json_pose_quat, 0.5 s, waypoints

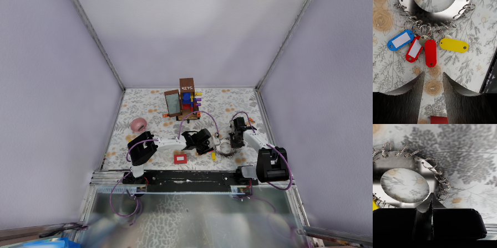R 195 -293 26, 18 1 -98, 6 -100 0, 0. L 170 -101 42, 12 -60 -79, -98 -21 2, 33. Camera -173 -1 957, 51 2 -86, 1 -100 -2
{"right": {"position": [0.195, -0.293, 0.026], "rotation": [0.001, -0.996, -0.028, -0.088], "gripper": 0.000}, "left": {"position": [0.170, -0.101, 0.042], "rotation": [0.209, 0.739, -0.591, 0.245], "gripper": 0.033}}

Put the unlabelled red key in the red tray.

{"right": {"position": [0.182, -0.293, 0.009], "rotation": [0.002, -0.998, -0.033, -0.057]}, "left": {"position": [0.175, -0.103, 0.044], "rotation": [0.206, 0.739, -0.588, 0.257]}}
